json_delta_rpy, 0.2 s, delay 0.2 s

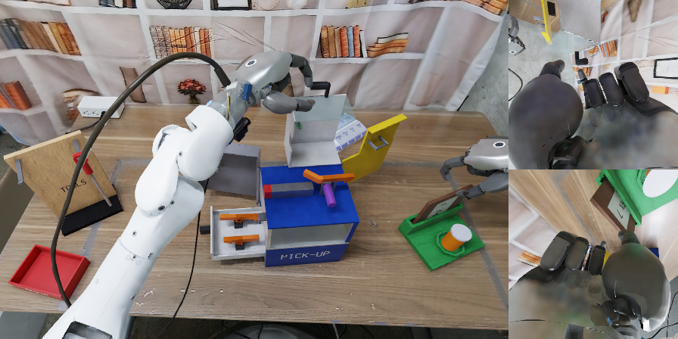R 557 -404 175, 12 9 -99, -90 -40 -14, 32, tips -56 -136 238, -53 -176 237, -21 -135 138, -1 -137 134, 13 -143 127. L 611 -37 395, 29 -67 -68, 94 6 34, 29, tips -64 146 218, -64 185 218, -33 154 123, -15 157 118, 1 164 112. Camera 107 65 789, 63 0 -78, 0 -100 0

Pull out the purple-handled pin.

{"right": {"position": {"x": 0.4, "y": 23.5, "z": 14.3}, "rotation": {"roll": -2.5, "pitch": -2.0, "yaw": 4.6}, "grip": 0.36}, "left": {"position": {"x": -24.4, "y": 2.1, "z": -16.2}, "rotation": {"roll": 3.4, "pitch": 4.0, "yaw": 0.8}, "grip": 0.33}}
